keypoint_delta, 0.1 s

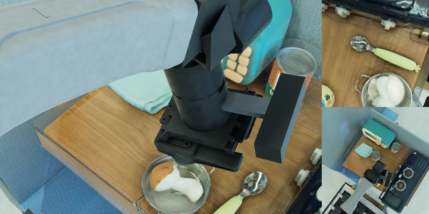R 35 470 305, 25 97 -1, -41 10 -90, 47. Camera 578, 0 79 62, 100 0 0

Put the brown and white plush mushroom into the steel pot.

R483484500508502516482500469
